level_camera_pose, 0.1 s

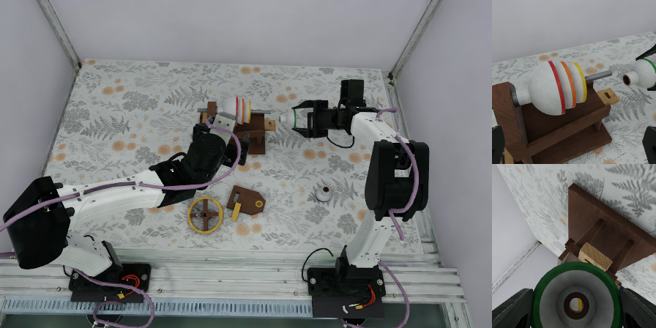R 172 825 624, -71 56 42, 6 64 -77, 56. L -19 730 508, 34 32 88, 93 0 -36, 91. Camera 956, 3 87 49, 100 -3 0
R543706406429556542506564423056 L495683377534532588593500464091

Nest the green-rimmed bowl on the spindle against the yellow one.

R538703409427553543498562421050
